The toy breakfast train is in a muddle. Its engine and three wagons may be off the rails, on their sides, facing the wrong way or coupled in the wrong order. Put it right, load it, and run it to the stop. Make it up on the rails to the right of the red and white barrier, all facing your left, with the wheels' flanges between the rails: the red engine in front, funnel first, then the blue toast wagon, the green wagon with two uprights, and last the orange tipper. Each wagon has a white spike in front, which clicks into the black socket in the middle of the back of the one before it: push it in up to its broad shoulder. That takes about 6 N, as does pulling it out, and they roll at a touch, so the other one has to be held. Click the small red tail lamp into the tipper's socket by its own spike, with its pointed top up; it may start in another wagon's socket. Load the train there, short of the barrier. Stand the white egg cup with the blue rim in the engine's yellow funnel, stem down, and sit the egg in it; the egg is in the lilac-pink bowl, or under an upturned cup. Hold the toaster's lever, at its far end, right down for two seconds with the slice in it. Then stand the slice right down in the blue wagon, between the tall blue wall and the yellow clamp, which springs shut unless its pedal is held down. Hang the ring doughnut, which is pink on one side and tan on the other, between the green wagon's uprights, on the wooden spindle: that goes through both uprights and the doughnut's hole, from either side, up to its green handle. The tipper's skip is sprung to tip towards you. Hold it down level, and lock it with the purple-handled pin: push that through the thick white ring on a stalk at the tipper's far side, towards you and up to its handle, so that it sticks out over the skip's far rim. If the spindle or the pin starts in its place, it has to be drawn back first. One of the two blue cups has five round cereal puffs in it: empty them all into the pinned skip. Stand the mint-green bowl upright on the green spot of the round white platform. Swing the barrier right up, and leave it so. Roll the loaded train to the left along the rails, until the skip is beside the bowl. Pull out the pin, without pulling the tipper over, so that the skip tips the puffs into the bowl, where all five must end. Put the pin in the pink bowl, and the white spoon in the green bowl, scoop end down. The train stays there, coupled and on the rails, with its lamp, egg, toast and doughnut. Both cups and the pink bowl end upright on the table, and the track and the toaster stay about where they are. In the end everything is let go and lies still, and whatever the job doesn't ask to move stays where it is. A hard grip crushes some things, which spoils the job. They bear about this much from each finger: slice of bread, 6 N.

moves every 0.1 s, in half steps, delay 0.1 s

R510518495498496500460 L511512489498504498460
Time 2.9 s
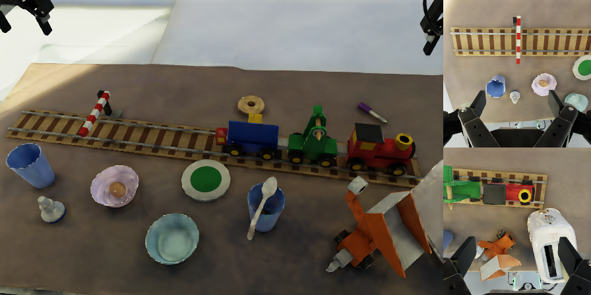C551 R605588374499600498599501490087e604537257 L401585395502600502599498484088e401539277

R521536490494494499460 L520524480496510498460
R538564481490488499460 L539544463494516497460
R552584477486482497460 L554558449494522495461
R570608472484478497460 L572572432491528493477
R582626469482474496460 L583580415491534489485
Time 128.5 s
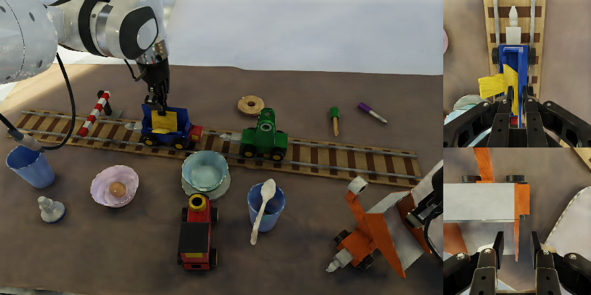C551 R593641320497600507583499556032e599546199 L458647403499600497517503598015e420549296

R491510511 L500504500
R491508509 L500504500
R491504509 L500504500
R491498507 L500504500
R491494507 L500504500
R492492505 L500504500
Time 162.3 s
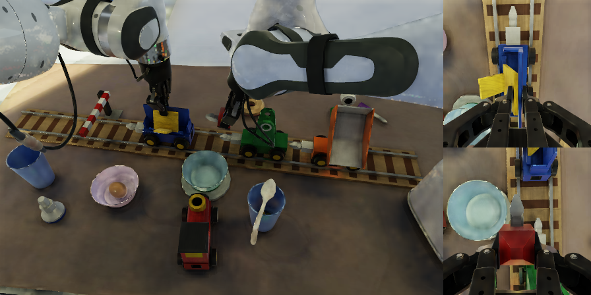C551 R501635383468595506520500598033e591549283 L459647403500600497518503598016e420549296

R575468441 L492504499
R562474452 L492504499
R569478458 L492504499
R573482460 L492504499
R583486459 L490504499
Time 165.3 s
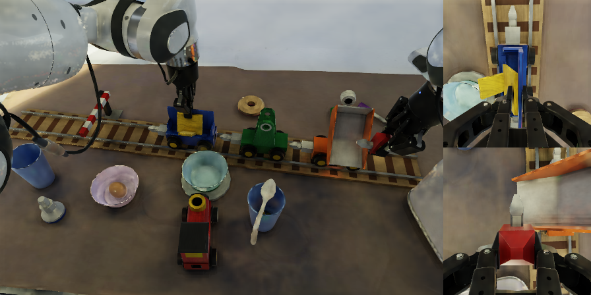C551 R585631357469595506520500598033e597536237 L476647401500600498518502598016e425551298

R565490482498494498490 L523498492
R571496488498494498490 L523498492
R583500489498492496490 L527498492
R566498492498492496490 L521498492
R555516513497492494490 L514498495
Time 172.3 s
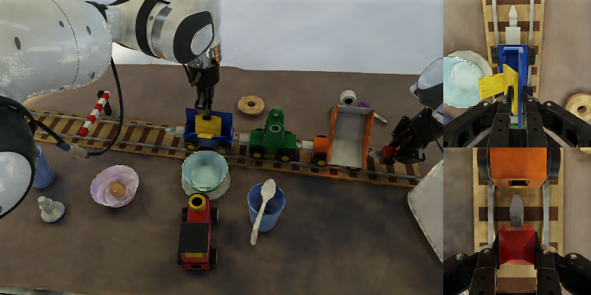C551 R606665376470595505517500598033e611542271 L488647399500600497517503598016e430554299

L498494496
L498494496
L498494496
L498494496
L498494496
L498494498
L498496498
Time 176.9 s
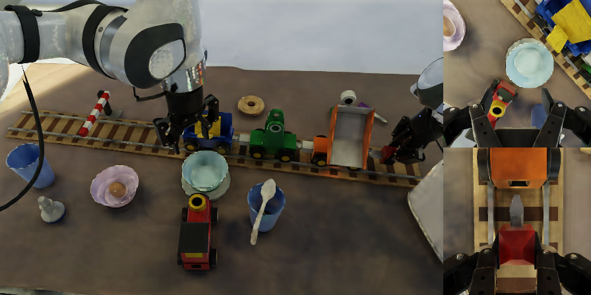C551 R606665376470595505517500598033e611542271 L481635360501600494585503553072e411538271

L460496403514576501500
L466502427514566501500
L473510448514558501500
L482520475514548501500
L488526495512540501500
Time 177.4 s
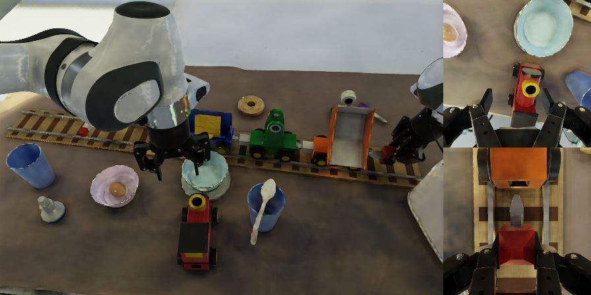C551 R606665376470595505517500598033e611542271 L475636342501600495599499513072e401537257

L493518509512528503500
L495508516512518503500
L498496520512512503500
L498492520510508503500
L498490520510508503500
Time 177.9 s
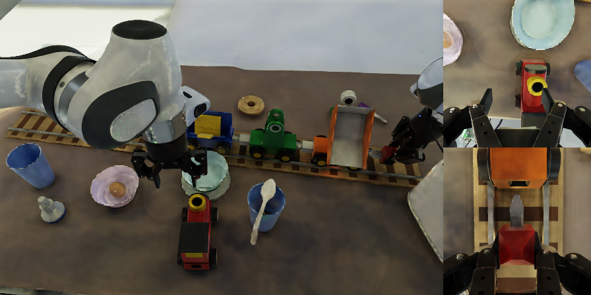C551 R606665376470595505517500598033e611542271 L474640339501600495600499502072e400537255

L498490520510506503500
L498490520510506503500
L498490520510506503500
L498490520510506503500
L498490520510506503500
L501492516508506501500
L503492510506504499500
L503494506
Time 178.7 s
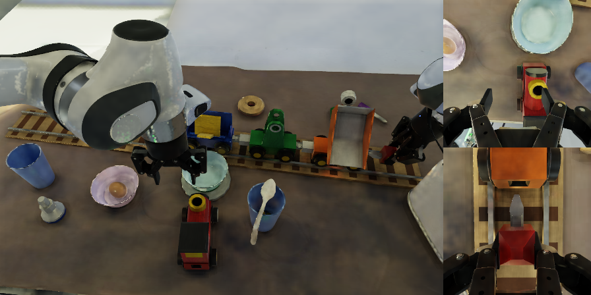C551 R606665376470595505517500598033e611542271 L474639341500600499600500499072e400537255

L500494504
L498496504
L498496504
L498496504
L498496504
L498496504
L498498502
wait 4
L511512485
L523522468
L538536447
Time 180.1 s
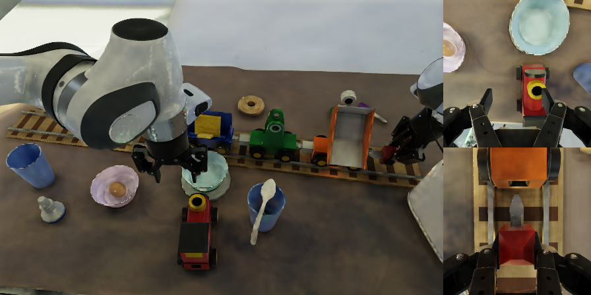C551 R606665376470595505517500598033e611542271 L474639341500600500600500498072e399537255

L546546430
L550548425
L543556436
L532560451498494498500
L523558466496492498500
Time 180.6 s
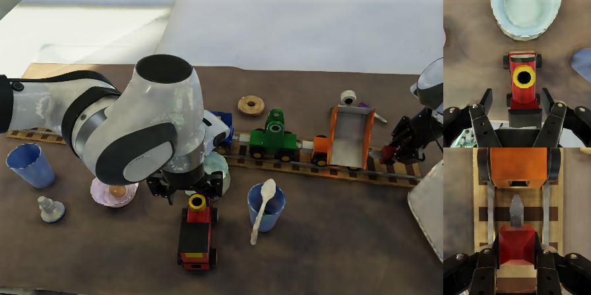C551 R606665376470595505517500598033e611542271 L482646331499600502600501495072e400537254

L516556479494492499500
L515554487494492499500
L515550491494492499500
L517542492494492499500
L517538492494492499500
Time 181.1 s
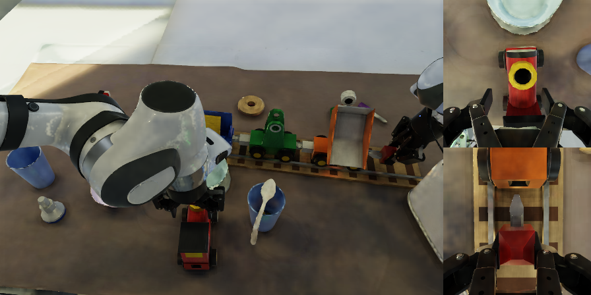C551 R606665376470595505517500598033e611542271 L482653329499600503600501495072e402537255

L517534492494492499500
L515534491494492499500
L515536491494492499500
L515536491494492499500
L515530491494492499500
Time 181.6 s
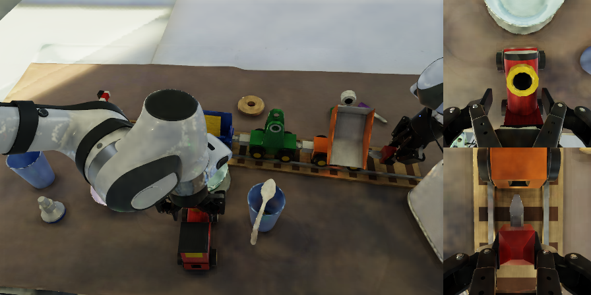C551 R606665376470595505517500598033e611542271 L482657329500600502600501495072e404537257

L515524491494492499500
L513518491494492499500
L513516491496492498500
L513514493496494498500
L512512495496494498500
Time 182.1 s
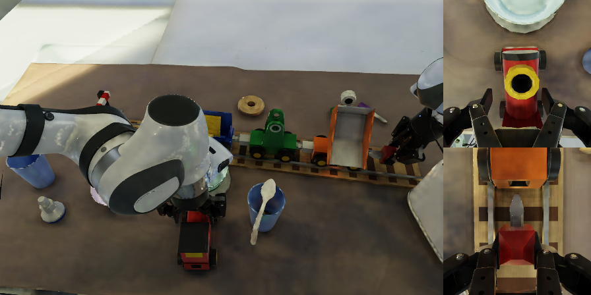C551 R606665376470595505517500598033e611542271 L483659328499600502600501496072e405537258

L510510495496494498500
L510510495496494498500
L510510495496494498500
L510510495496496498500
L510510495496496498500
L508508495496496498500
L506506497
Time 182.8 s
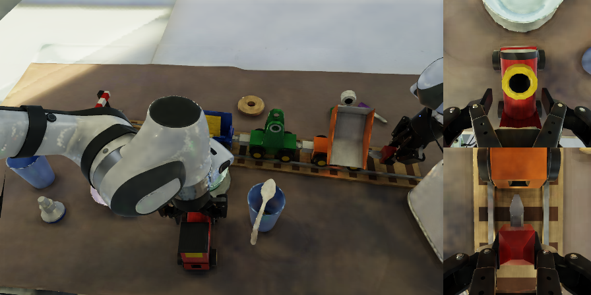C551 R606665376470595505517500598033e611542271 L483660328500600502600500497072e405537258

L506506497
L506506497
L506506497
L506506497
L506506497
L504504500
L502504502
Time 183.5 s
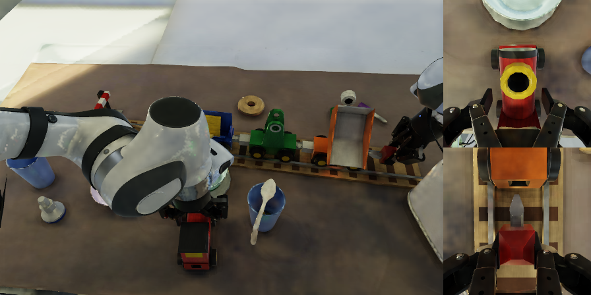C551 R606665376470595505517500598033e611542271 L484660327500600501600500498072e405537258

hold
L502500504
L500498504
L500498504
L500498504
L500498504500500500460
L500498504500500500460
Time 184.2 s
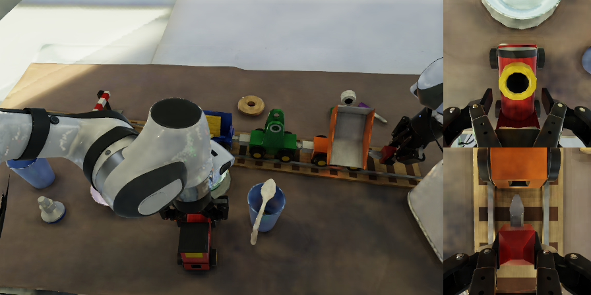C551 R606665376470595505517500598033e611542271 L484661327500600500600500498072e406537259

L500498504500500500460
L500498504500500500460
L500498504500500502460
L500498504500500502460
L500498504500500500460
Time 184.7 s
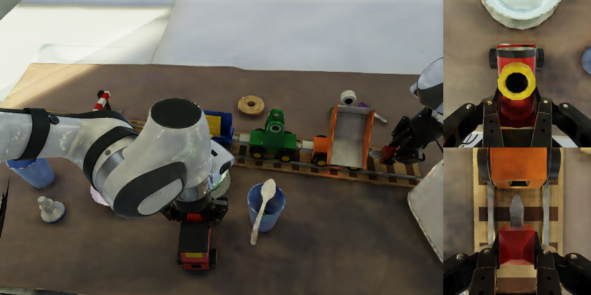C551 R606665376470595505517500598033e611542271 L484661327500600500600500498047e406537259

L500498504
L500498504
L500498504
L500498504
L500498504
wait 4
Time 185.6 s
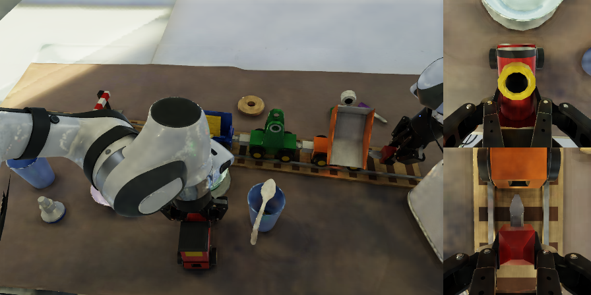C551 R606665376470595505517500598033e611542271 L484661328500600500600500499047e406537258

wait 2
L500474500
L500452500
L500408500
L500368500
L498330502502500500490
L494356499
L488350497504498496490
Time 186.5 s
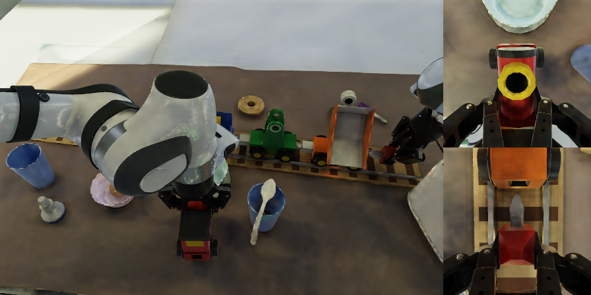C551 R606665376470595505517500598033e611542271 L485648329499600499600501499047e404537256

L469386517504486498490
L453410540502474498490
L450434548502470498490
L445454559502464498490
L443464565500460498490
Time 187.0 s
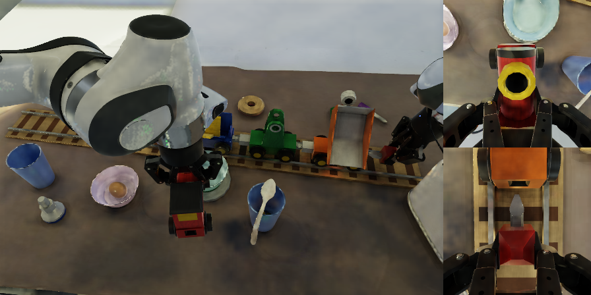C551 R606665376470595505517500598033e611542271 L481634335500600500600500509047e400537252

L449470559500464500490
L449472565500462500490
L450476571500460502490
L456476566502462502490
L452476572502462502490
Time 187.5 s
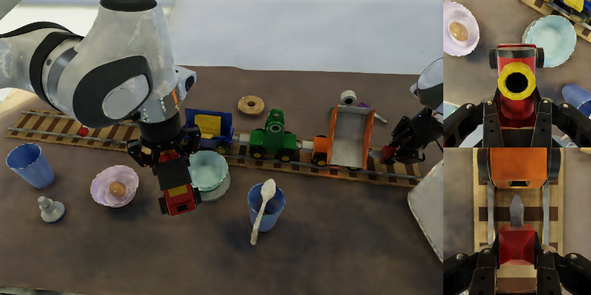C551 R606665376470595505517500598033e611542271 L471632347501600499595499532047e401537254

L449476579502460504490
L452476572502464504490
L449476579502462504490
L445476581503460506490
L448476575503464506490
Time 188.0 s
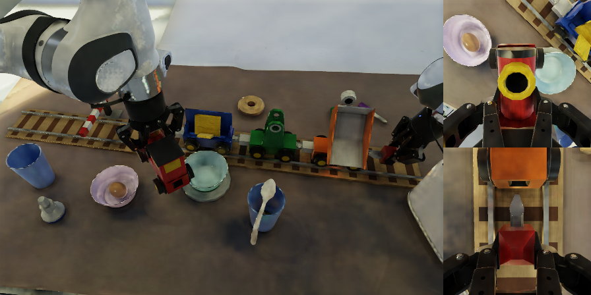C551 R606665376470595505517500598033e611542271 L463633359502600498585499553047e403537260

L444474577503462506490
L443474579503460506490
L446474573503464508490
L442474575503462508490
L441474579503460508490
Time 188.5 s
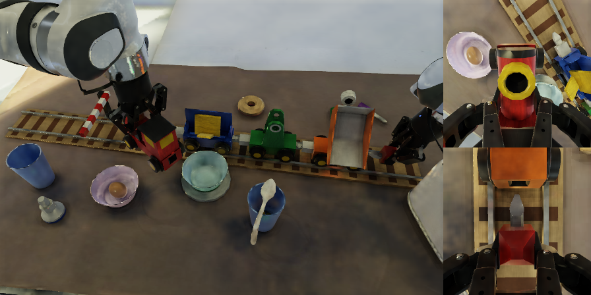C551 R606665376470595505517500598033e611542271 L454633373503600499570499572047e406537267

L444474571503464508490
L442474575503464508490
L440474577503462508490
L444472571503464508490
L442472575501462508490
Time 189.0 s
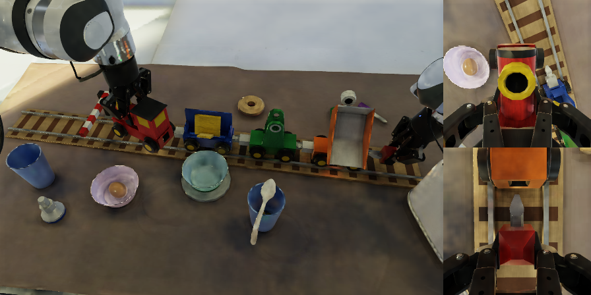C551 R606665376470595505517500598033e611542271 L446633386503600499551499586047e407539275

L440472577501460508490
L446472571501464508490
L446480575501462506490
L444488577501460506490
L455488562501468506490
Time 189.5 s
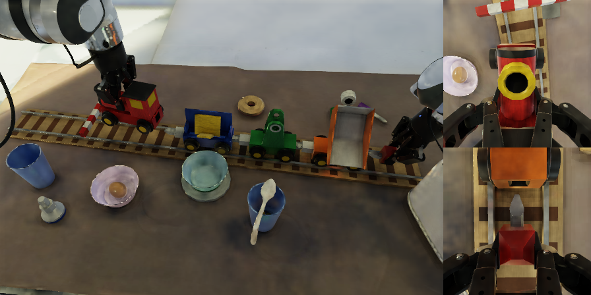C551 R606665376470595505517500598033e611542271 L436634399501600500530500595047e409542285

L468508545500476504490
L482522528500484504490
L491516515502490502490
L497518510504492502490
L499514508504494500490
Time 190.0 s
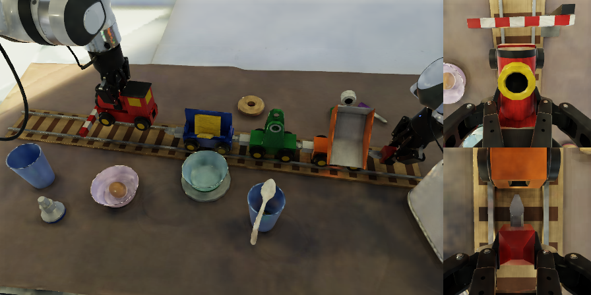C551 R606665376470595505517500598033e611542271 L431641406499600498519502598047e410545293

L498510504504496500490
L498508500504496500490
L498504500506496499490
L498500500506496499490
L498492498506496499490
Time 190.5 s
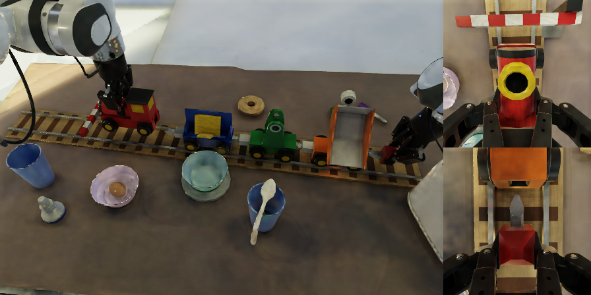C551 R606665376470595505517500598033e611542271 L431648407499600498519503598047e411546295

L498492498506496497490
L498492498506496497490
L498494498504496500490
L498494500
L498490500
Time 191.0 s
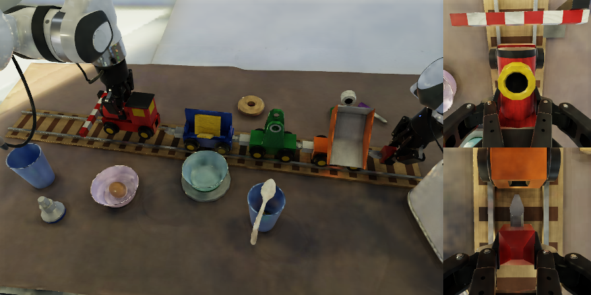C551 R606665376470595505517500598033e611542271 L431651406499600498518502598047e411547296

L498484502506496499490
L498480502506496499490
L500476500506496497490
L500476500506496499490
L498476500506496499490
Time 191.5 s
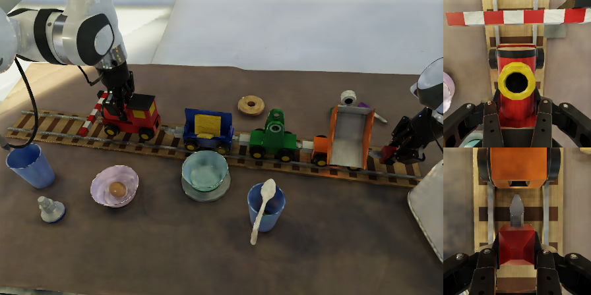C551 R606665376470595505517500598033e611542271 L431652407499600498518502598047e412547296

L498476498504496500490
L498476498
L498476498
L498482498
L498488496504496500490
L498490496504496500490
L498494498504496500490
L498496498506496499490
L498492500506496497490
L498488498506496497490
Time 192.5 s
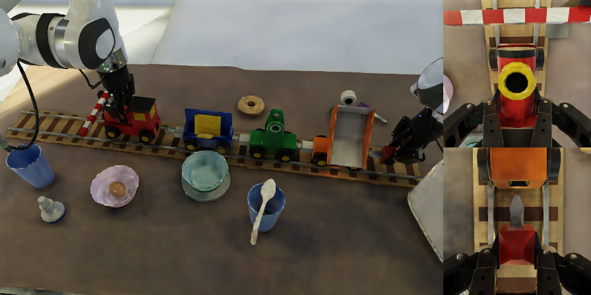C551 R606665376470595505517500598033e611542271 L431655406499600498518502598047e412547297

L498482498504496500490
L498478500504496500490
L498476500504496500490
L498476500504496500490
L498476500504496500490
L498476500504496500490
L498476500
L500476500
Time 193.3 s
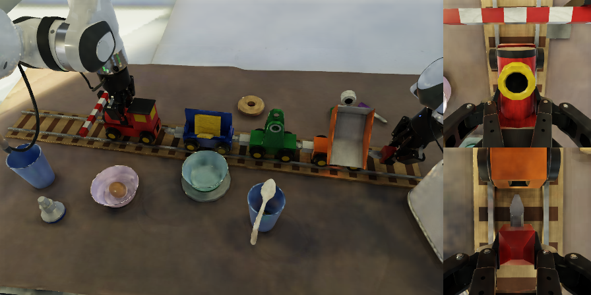C551 R606665376470595505517500598033e611542271 L431655406499600498517502599047e412547297

L502480498
L504486496
L503494494
L503498492
L503500492
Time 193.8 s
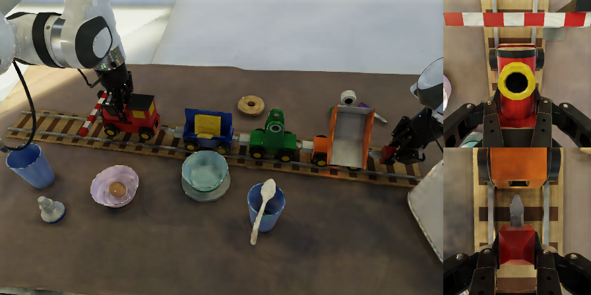C551 R606665376470595505517500598033e611542271 L430653407500600500516500599047e411547296

L501500492
L499500492
L497500492
L497506492
L499510490500502500490
L499510492
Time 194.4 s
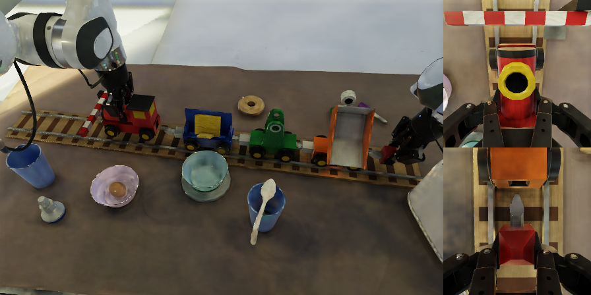C551 R606665376470595505517500598033e611542271 L431653407499600500516500599047e412547295

L501514494
L502514496502504500490
L502512498
L500508500
L500504502
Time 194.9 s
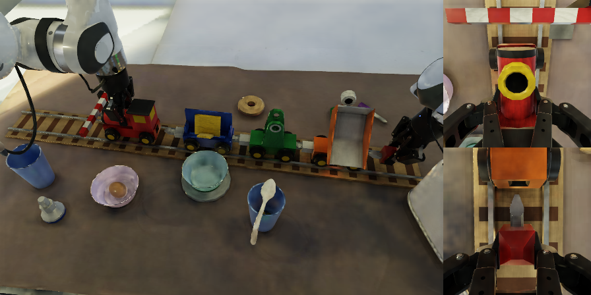C551 R606665376470595505517500598033e611542271 L431655405499600499516502599047e412547295

L500502504
L500500504
L500500504
hold
L501502508502506500490
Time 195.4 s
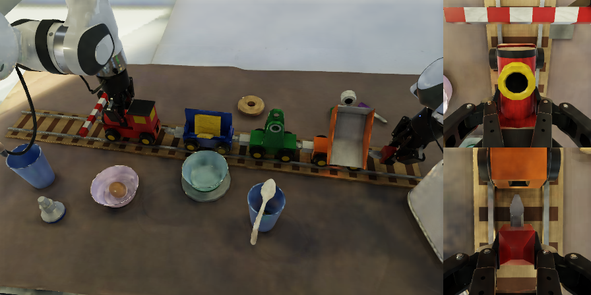C551 R606665376470595505517500598033e611542271 L431656405499600499516501599047e412547295

L501502512502508500490
L501508512502506500490
L501514510
L501520510
L501524508
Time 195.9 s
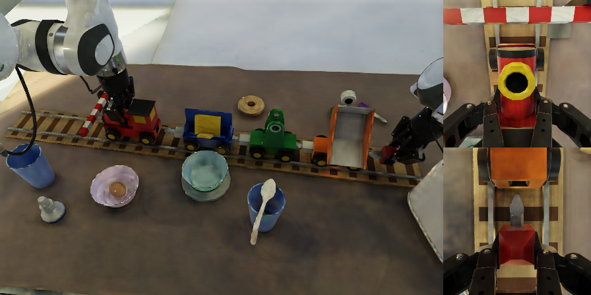C551 R606665376470595505517500598033e611542271 L431656405499600500518500598047e412547295

L501522510
L503520510
L503518510
L503516508
L503516508
L503516508
L503516508
L503516508
L503516508
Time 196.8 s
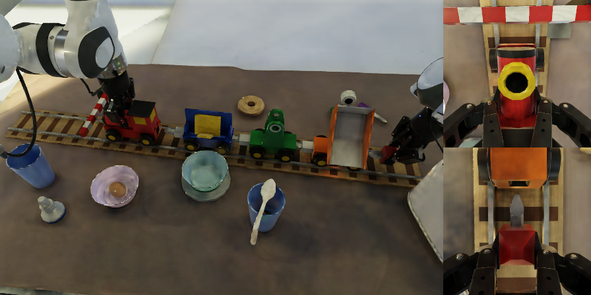C551 R606665376470595505517500598033e611542271 L431657406499600501518499598047e412547295

L503512506
L501510506
L501510506
L501510506
L501510506
L501510506
L501510506
L501510506
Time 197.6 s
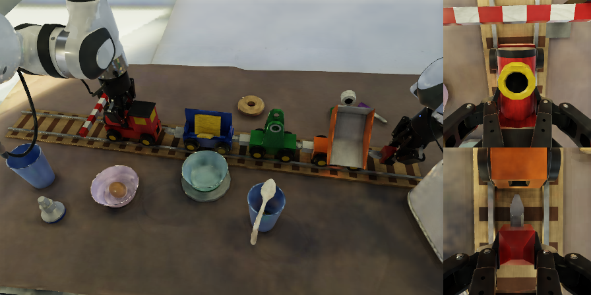C551 R606665376470595505517500598033e611542271 L431657406499600501519499598047e412547296

R492500503 L506510503
R484500505 L510508503
R474500506 L514506503
R469500509 L518506500
R459500512 L522504500
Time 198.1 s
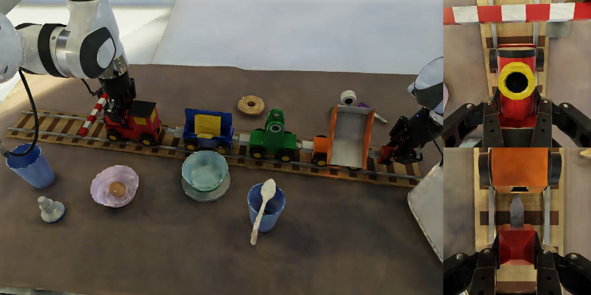C551 R604665376469595505517501599033e610542271 L431657406499600500520500598047e412547296

R451500514 L526504500
R445500517 L522504500
R439500519 L518504500
R443502519 L512504503
R449502518 L508504503
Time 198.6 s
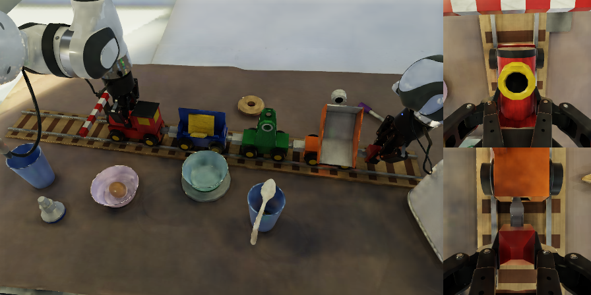C551 R596665377469595504517501598033e609542271 L433657406499600500520500598047e413547296

R456502520 L506504503
R456502520 L506504503
R456504522 L506504503
R454504522 L506504503
R454504522 L506504503
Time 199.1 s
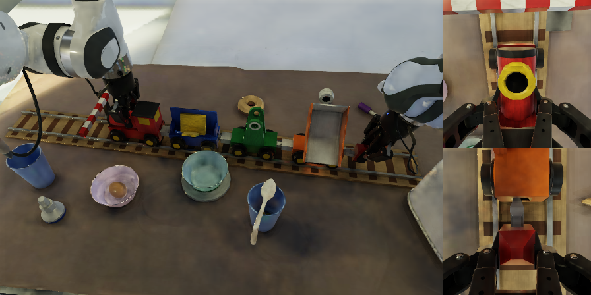C551 R588664377470595505518501598033e607542271 L434657406499600500520500598047e413547296

R452506524 L506504503
R454506524 L506504503
R454506524 L506504503
R456508526 L506504503
R452508526 L510504503
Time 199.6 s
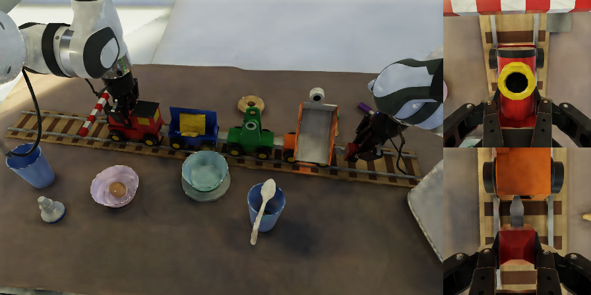C551 R583664378470595505519500598033e606542272 L433657406499600500519500598047e413547296

R446506527 L510504501
R440506529 L512504501
R434506530 L516504501
R430508530 L518504500
R426508530 L522504500
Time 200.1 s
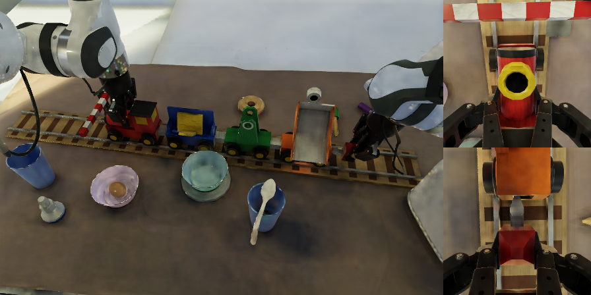C551 R581664378471595506519500598033e605542272 L431657406499600500519500598047e412547296

R424508531 L526504498
R428508530498494504490 L530504497
R432508530498494504490 L534504497
R446508527498496504490 L538504497
R458508526498496504490 L540504497
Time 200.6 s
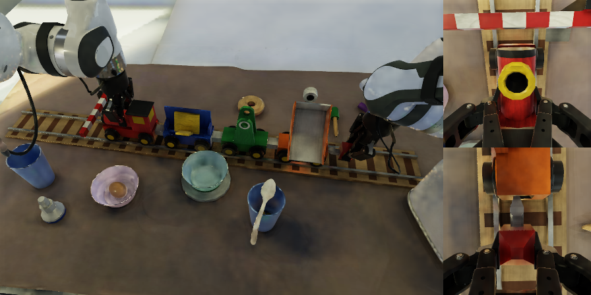C551 R579664379471596506519500598033e605542272 L429657407499600500518500598047e412547296

R458508526498496504490 L540504497
R466508523498496504490 L540504497
R474508522498496504490 L540504497
R480508522498496504490 L540504497
R480508522498496504490 L540504497
R484506519498494504490 L538504497
R488506519500494504490 L536504497
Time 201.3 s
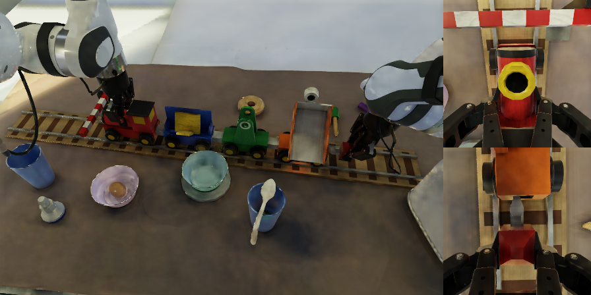C551 R580664379471595506520500598033e605542272 L430657406499600500518500598047e412547296

R492506519500494504490 L534504497
R492506519500494504490 L532504497
R489506517500494504490 L530504497
R487506517498494504490 L528504498
R485506517498494504490 L526504498
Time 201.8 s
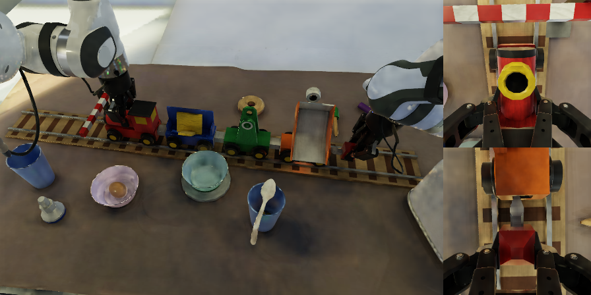C551 R581664379471595506520500598033e605542272 L431657406499600500519500598047e412547296

R483506517498494504490 L526504498
R483506517498494504490 L524504498
R483506517498494504490 L524504498
R483506517498496504490 L524504498
R483506515 L524504498
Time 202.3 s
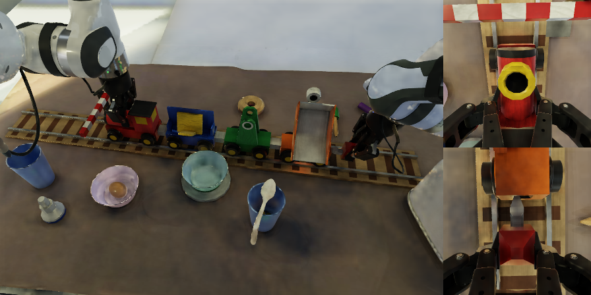C551 R582664379471595506519500598033e605542272 L431657406499600500519500598047e412547296

R483506515 L524504498
R491506515 L524504498
R501506514 L524504498
R501506514 L524504498
R509506513 L524504498
R513506511 L522504500
R515506511 L518504500
R517506511500496504490 L514504501
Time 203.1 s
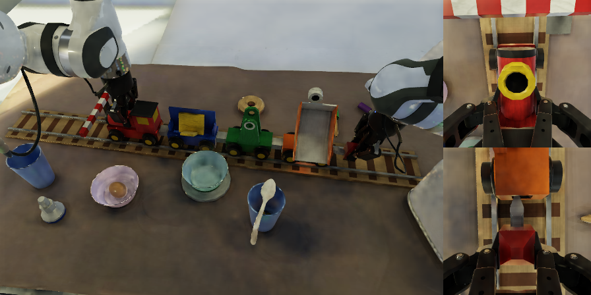C551 R583664379471595505519500598033e606542272 L433657406499600500519500598047e413547296

R519506508 L512504501
R521506508 L508504501
R519506506 L506504503
R515506507 L506504503
R508506505 L506504503
